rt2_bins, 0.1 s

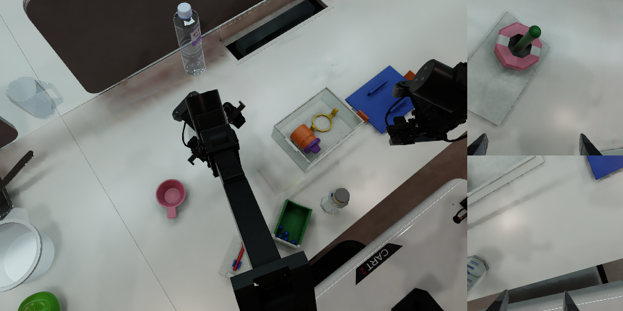R 227 -174 151, 9 10 -99, -41 -91 -13, 39. L 499 134 103, 47 -28 -84, 12 -92 37, 63. Camera 206 291 772, 30 -21 -93, -57 -82 0

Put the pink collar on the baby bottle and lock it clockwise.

0 128 125 128 127 127 129 147 142 129 121 149 121 117 64
